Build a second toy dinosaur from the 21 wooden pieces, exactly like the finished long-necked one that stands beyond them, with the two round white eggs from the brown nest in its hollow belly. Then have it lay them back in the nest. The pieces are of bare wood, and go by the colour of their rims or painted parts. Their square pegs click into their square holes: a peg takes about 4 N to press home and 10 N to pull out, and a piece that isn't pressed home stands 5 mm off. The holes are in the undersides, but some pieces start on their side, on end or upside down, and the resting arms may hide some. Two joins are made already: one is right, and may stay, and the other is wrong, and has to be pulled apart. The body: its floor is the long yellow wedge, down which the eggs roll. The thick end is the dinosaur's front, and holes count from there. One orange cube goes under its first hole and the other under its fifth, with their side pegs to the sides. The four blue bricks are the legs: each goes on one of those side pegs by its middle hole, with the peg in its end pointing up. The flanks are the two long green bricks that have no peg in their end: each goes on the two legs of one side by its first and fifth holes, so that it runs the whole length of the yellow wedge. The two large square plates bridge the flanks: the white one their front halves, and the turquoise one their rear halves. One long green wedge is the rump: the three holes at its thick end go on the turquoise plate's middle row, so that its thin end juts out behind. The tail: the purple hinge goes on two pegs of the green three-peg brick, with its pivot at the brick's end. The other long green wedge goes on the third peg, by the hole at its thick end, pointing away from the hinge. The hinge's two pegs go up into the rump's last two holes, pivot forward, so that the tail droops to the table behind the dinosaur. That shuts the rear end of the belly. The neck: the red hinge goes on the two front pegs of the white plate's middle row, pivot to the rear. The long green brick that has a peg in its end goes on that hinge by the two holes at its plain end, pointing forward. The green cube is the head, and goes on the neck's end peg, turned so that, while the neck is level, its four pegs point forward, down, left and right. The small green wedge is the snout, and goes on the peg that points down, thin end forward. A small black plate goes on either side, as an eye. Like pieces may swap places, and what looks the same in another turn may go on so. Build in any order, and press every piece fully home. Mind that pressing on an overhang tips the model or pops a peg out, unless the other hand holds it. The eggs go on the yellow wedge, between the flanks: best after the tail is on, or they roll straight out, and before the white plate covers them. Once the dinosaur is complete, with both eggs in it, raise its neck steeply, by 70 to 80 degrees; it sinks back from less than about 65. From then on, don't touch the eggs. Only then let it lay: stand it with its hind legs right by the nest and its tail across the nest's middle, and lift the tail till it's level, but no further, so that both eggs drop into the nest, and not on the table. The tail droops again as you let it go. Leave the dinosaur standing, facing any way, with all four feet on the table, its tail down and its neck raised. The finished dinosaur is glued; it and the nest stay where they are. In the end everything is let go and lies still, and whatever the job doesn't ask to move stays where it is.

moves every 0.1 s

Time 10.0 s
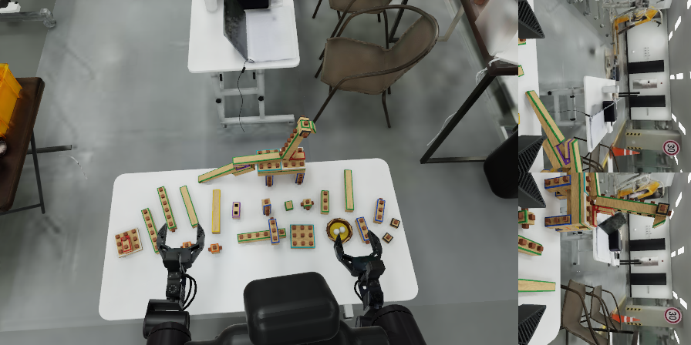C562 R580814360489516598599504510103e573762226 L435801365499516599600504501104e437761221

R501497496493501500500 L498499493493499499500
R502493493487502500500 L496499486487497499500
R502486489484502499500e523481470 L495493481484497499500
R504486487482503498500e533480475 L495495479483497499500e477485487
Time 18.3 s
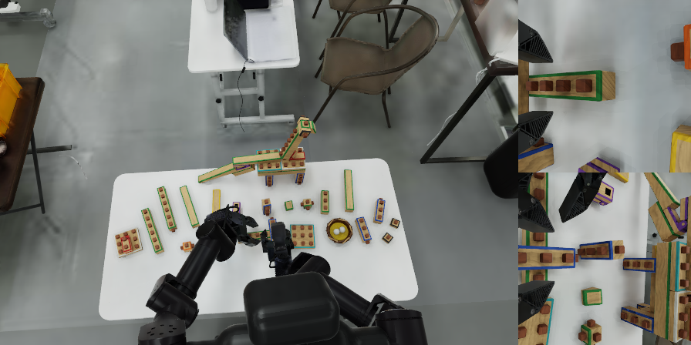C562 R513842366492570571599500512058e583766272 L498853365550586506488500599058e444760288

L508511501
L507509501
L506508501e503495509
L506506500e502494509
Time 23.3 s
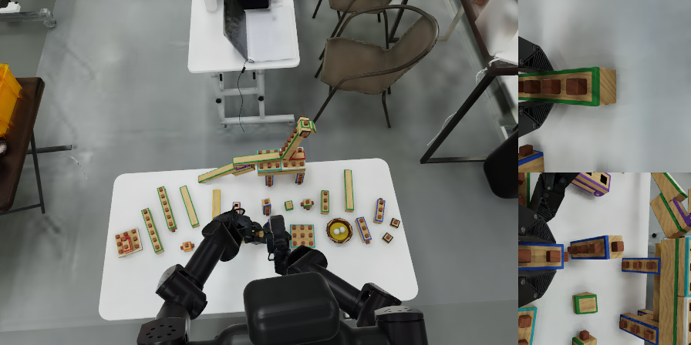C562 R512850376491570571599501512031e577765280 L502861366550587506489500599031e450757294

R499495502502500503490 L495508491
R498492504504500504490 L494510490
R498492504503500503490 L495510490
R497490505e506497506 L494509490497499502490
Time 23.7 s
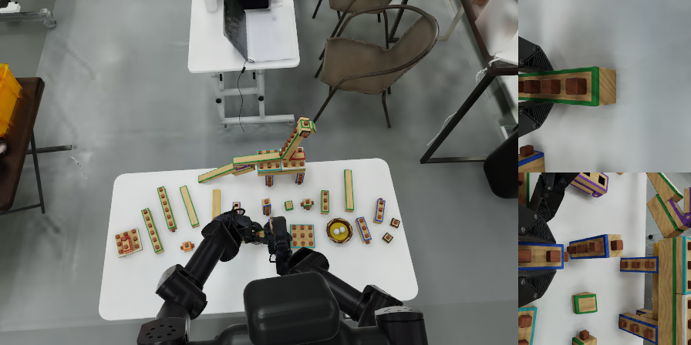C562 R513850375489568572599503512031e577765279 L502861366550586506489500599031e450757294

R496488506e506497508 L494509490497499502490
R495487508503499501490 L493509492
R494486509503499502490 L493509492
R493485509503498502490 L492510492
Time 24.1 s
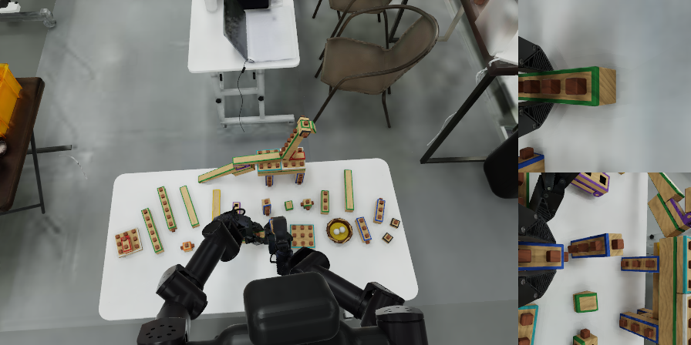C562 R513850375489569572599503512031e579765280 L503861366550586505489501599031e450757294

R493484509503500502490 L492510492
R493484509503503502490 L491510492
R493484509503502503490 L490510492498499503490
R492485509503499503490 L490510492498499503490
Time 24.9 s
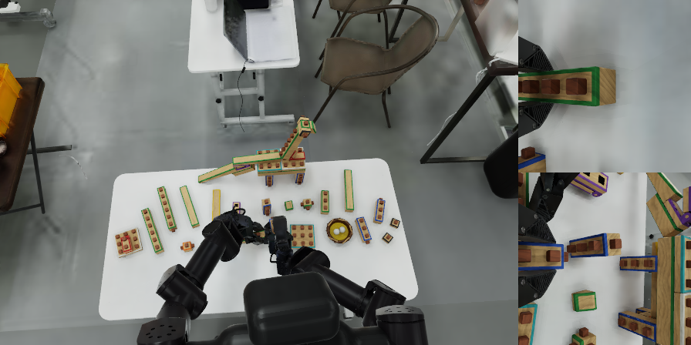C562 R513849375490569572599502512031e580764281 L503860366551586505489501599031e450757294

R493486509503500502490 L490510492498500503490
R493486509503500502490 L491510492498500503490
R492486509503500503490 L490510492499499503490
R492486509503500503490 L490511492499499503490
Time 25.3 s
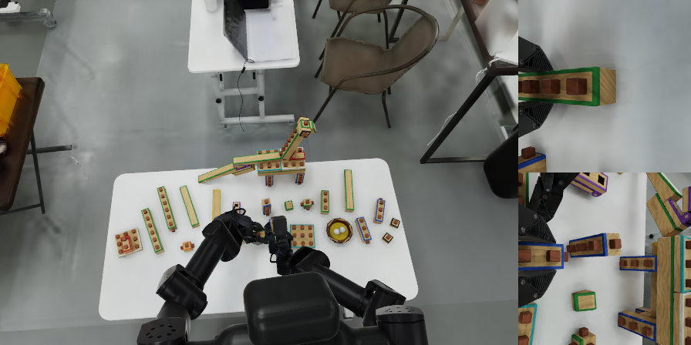C562 R513849375490569572599502512031e580764281 L503860366551586505489500599031e450757294

R492486510503501501490 L490511492498500502490
R492485511502501500490 L491511492498500502490
R492485512502501500490 L490510492498499503490
R492485512502502500490 L491510491498499503490
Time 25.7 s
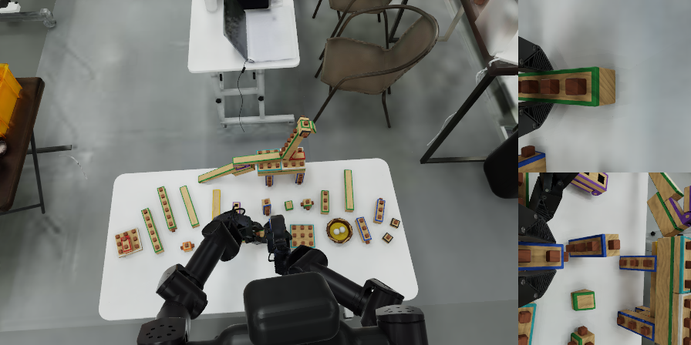C562 R513848375493570571599499511031e579764282 L503860366551586506489500599031e450756294

R493487511499503499490 L492510490498499503490
R493488511497503499490 L492511490498499502490
R494486512503501502490 L493510491
R494485511510500504490e504500500 L493510491
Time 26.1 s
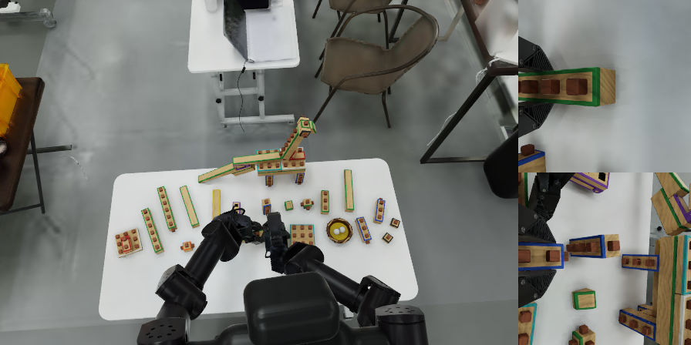C562 R512848376496571570600497509032e577764284 L503860366550586506488500599031e450757294

R495487509507500503490 L493511490497500502490
R495489509501500502490 L493511489497500502490
R495488510 L493510489498500502490
R495488509 L494510489498500502490
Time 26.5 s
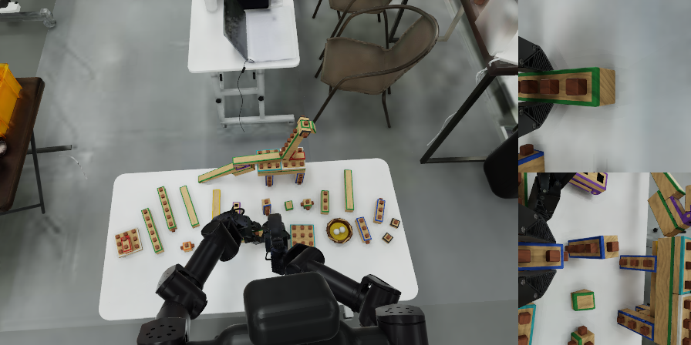C562 R512848376495571571600498509032e578763284 L502860366550586506488500599031e450756294

R496488509503500502490 L494510489498500502490
R496488510503500502490 L494510489498500502490
R496488510503501502490 L494510489497500502490
R496488509503501502490 L494510489497500502490
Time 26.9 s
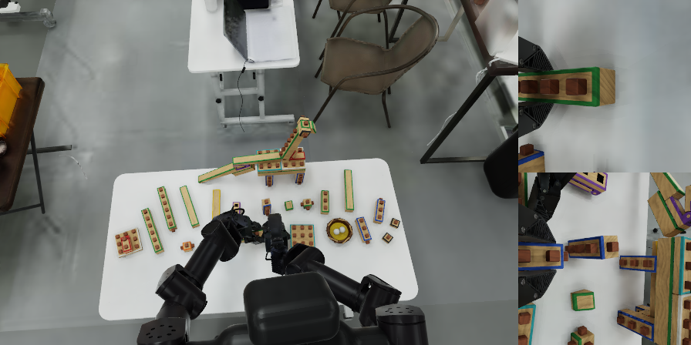C562 R512848376495571571600498509032e578763284 L502860366550586506489500599031e450757294

R496488509503501502490 L494510489497500502490
R496488510503501502490 L494510489498500502490
R496488510503501502490 L494510489498499502490
R495488510502499501490 L494510489498500502490
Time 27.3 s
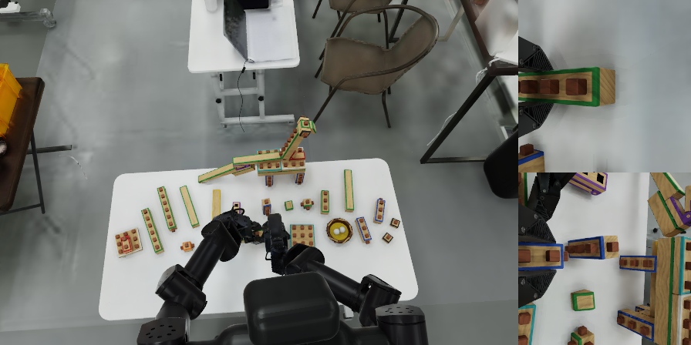C562 R512848376495571570600498510032e578763285 L502860366550586506488500599031e450757294

R495488510501498500490 L494510489498500502490
R494487511501498499490 L494510490497500502490
R494487511501498499490 L494510490497500502490
R493487510502498498490 L494510490498500502490
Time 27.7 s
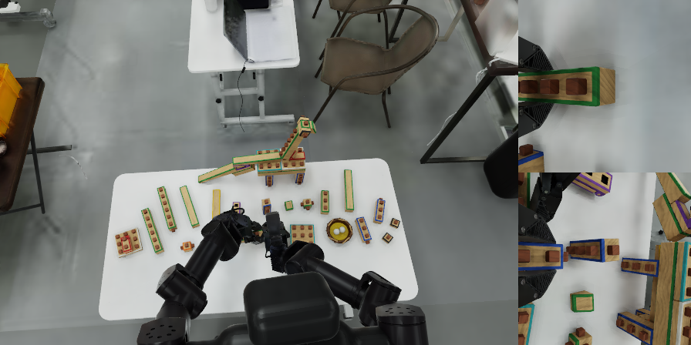C562 R512848376495573568599495512031e578762286 L502860366550586506488500599031e450756294

R493488510502498496490 L494510490
R493488510502499502490 L494510489498500502490
R495489509502500508490 L494511489498500503490
R496489508503501506490 L494511488498500502490
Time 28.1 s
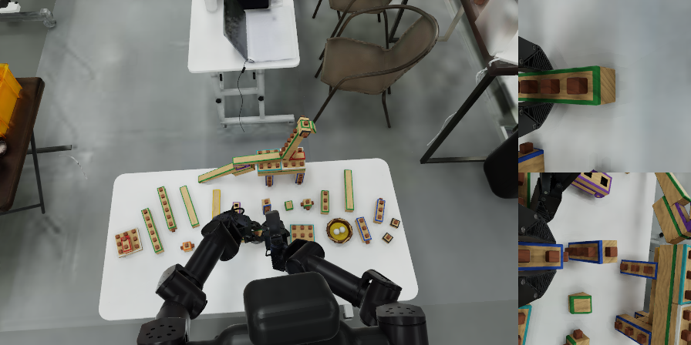C562 R512848376494573568599496514031e578762287 L502860367550586506488500599032e450756294

R496489508503501501490 L495510488498500502490
R495489508e499497508 L495510488497500502490
R495489508e500496508 L495511488497500502490
R494489509503499501490 L494511489498500502490
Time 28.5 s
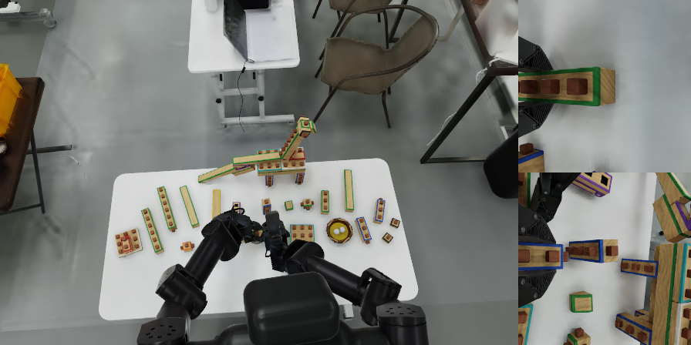C562 R512848376495573568599495513031e579762288 L502860367550586506488500599031e450757294

R494489509503500501490 L494510489
R495489509503500501490 L495510488498500502490
R495489509503500502490 L495510488497500502490
R495489509503500502490 L495510488497500502490
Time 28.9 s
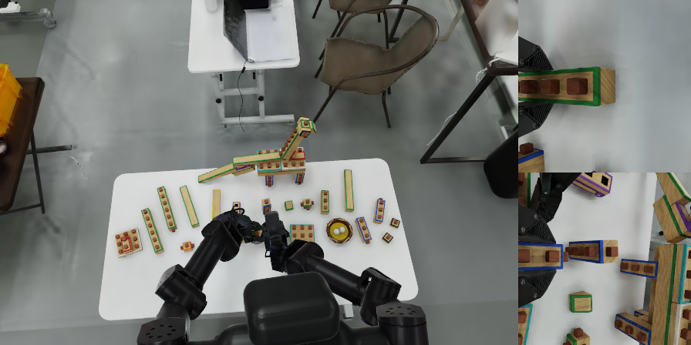C562 R512848376495573568599494513031e578762288 L502860367550586507488500599031e450757294

R495489509503500502490 L495510489497501502490
R495488509502501502490 L495510489498501502490
R495488510502502502490 L495510489
R495488511502503502490 L495510489
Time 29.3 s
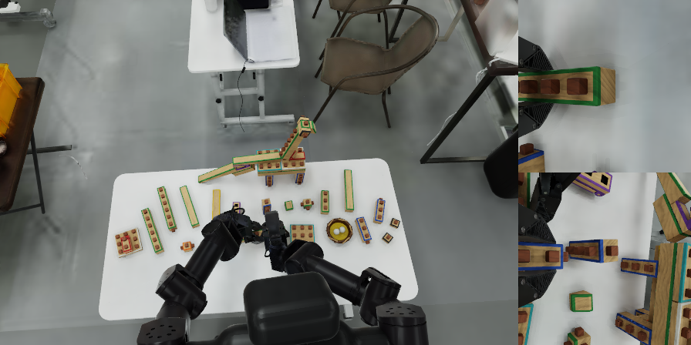C562 R512847376496573568599494512031e578762288 L502860367550586506488500599031e450757294

R495488511502503502490 L494510489
R496488511500503502490 L494510488497500502490
R496489511498503501490 L495510488497500502490
R496488511503502502490 L495510488
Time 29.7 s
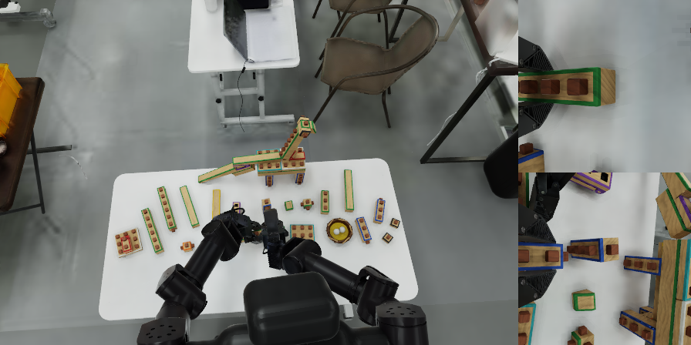C562 R512847376498575566599494510032e577761289 L502860367550587506488500599031e450757294

R496487510509501503490 L495510488
R497488510506500502490 L496511488
R497490510501500502490e502495510 L496511487
R497489511 L496510487
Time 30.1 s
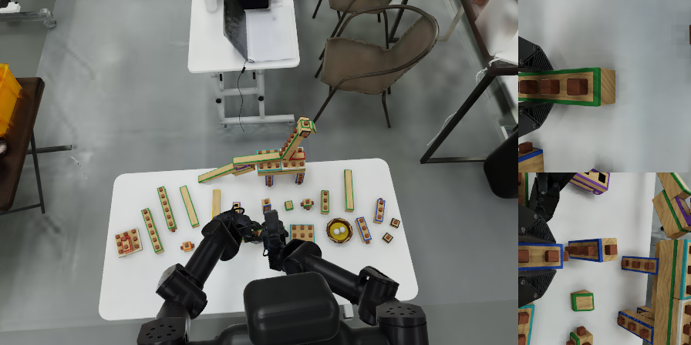C562 R511847376497574567599495510032e577761289 L502860367549587506488500599031e450756294

R497488511 L496510487
R497489510503501501490 L496510487
R497489510503501501490 L496510487
R497489510503501501490 L496510487
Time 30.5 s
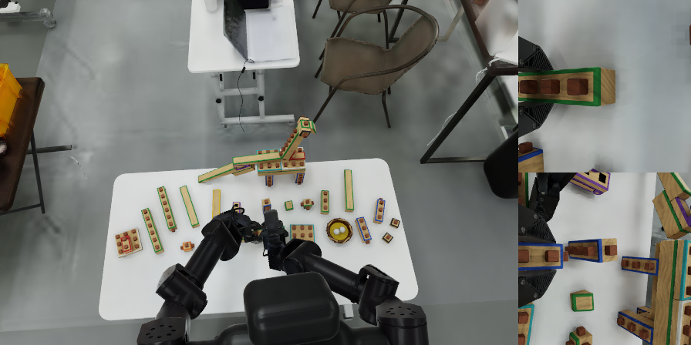C562 R511847376498574567599494510031e577761290 L502860367549587506488500599031e450756294

R497489510503501502490 L496510487
R497489510503501502490 L496510487
R497489510503501502490 L496510487
R496489510502499501490 L496510487
R495488510502498500490 L496510487
R494488510502497500490 L496510487
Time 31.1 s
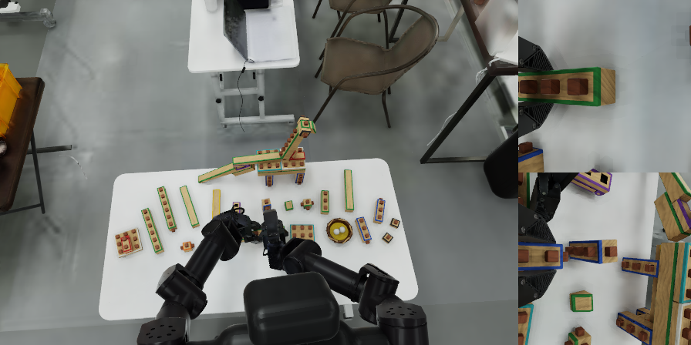C562 R511847376497575567599493512031e577761291 L502860367549587506488500599031e450756294

R494488510502497500490 L496510487
R493489510502497498490 L496510487
R493489510502496496490 L496510487
R494489509502498501490 L496511487
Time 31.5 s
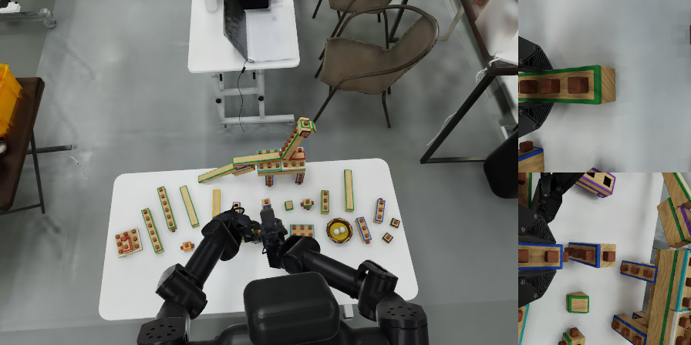C562 R511847377498575566598489516032e577760292 L502860367549587507488500599032e450756294

R496490508502501508490 L496511487
R496490508502501506490 L496511486
R495490507503501500490 L496511486
R495490507 L496511486
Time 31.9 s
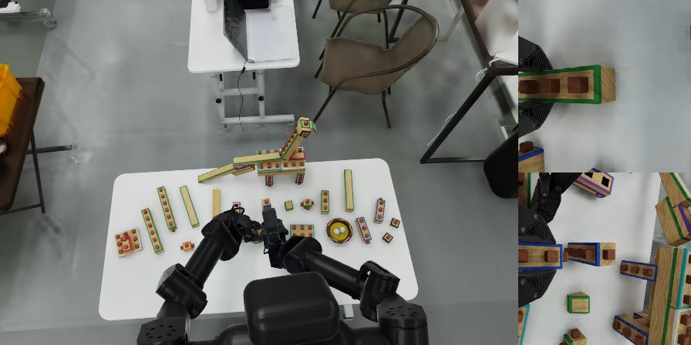C562 R511847377497575566598491515031e578760292 L502860367550587506488500599032e450756294

R494490508e499497506 L496511487
R495491508e501496506 L496511487
R494490509 L495510487
R494490508 L495510487
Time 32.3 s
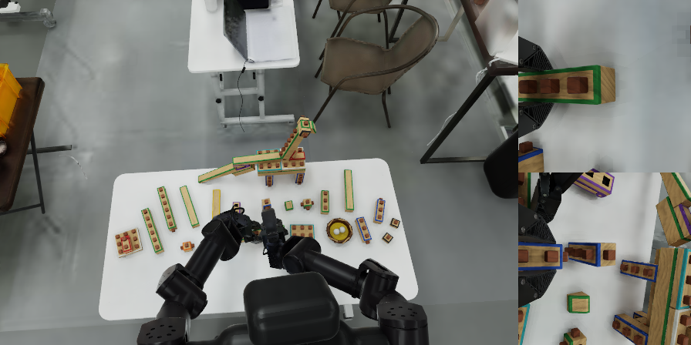C562 R511847377497575566598490515031e578759293 L502860367549587506488500599032e450756294

R495490508 L496510487
R495490508 L496510487
R495490508 L496510487
R497495505503500504490 L497508489498501501490
R499498503503501505490 L498507491
R500499502503501504490 L500506491
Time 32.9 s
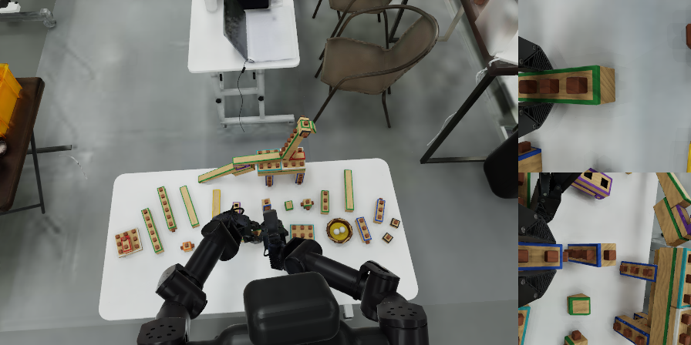C562 R511847377495574567599494514031e579760292 L501861367549587506488500599032e450756294

R501500501503501503490 L501504492499501500490
R502502500502501503490 L502503494
R504504499502501503490 L503502494
R504503500 L504501495
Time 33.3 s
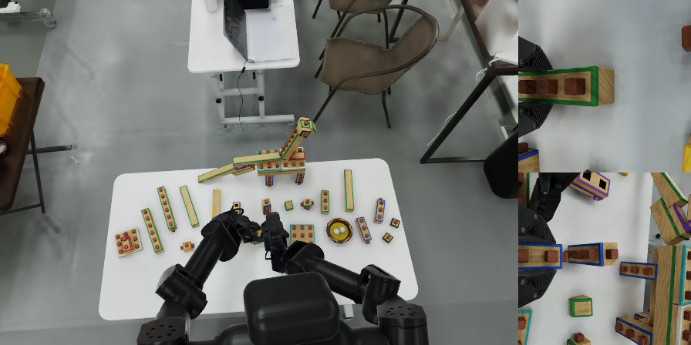C562 R510848376492572569599497513031e579761290 L501861367549587506488500599031e450756294

R505504499501501502490 L505499497
R505506497501501502490 L506498498
R506506497 L506498499500501499490
R505505497 L505498499
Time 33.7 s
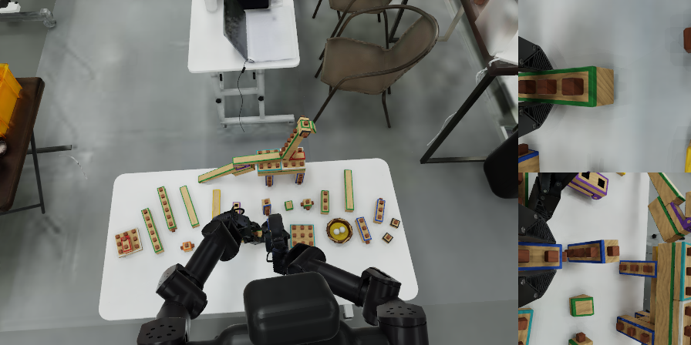C562 R511849376491570571599500512031e579761288 L501861366549587506488500599031e450756294

R504505497 L505498499
R504504498 L505498499
R504504498 L505498499
R504504498 L505498500
R504504498 L505498500
R504504498 L505498500
R504504498 L505498500
R502502499 L503499500
R499500500 L500500500
R500501500500500500514 L501500500500500500517
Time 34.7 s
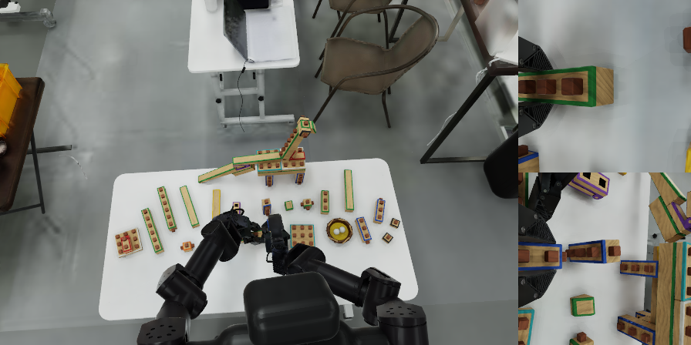C562 R511849376491570571599500512031e579761288 L501861366549587506488500599032e450756294

R500501500500500500508 L501499501500500500517
R500501500500500500507 L501500500500500500515
L497502499500500501507
L496503499
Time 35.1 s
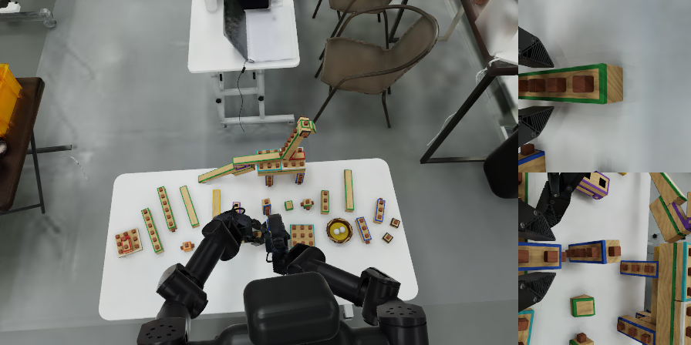C562 R511849376491570571599500512038e580761288 L503860367550586506489500599047e450756294

L496503499
L495504498
L496503499
R502488488 L489491498500500501510
R503476476 L482478497500500501510
R504470466500499501509 L475471497500499501508
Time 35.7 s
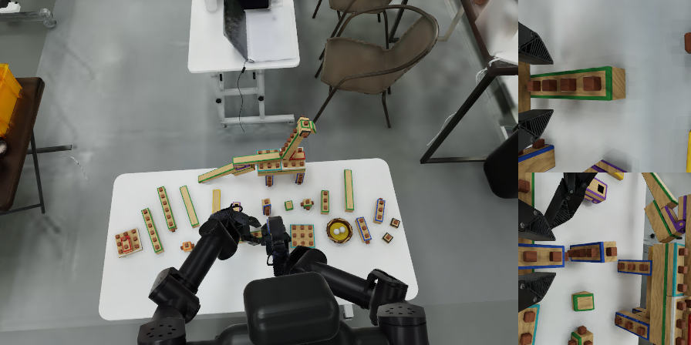C562 R512842371492570571599500512039e585761286 L499854366550586505489500599055e444758291

R504469462499499500509 L474470496
R502488479499500500507 L483483498
R499505499 L491497499
R500512507 L495504497
